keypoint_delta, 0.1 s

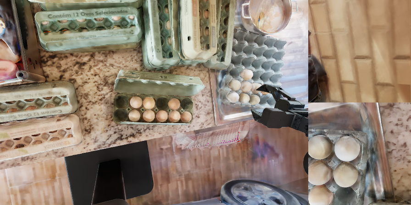R 521 592 -18, 0 97 26, 5 -26 97, 73. L -433 407 118, 16 25 95, 99 1 -17, 95. Camera 694, 23 97 -4, 97 -23 0

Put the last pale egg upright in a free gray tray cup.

R504486501499506479501495522
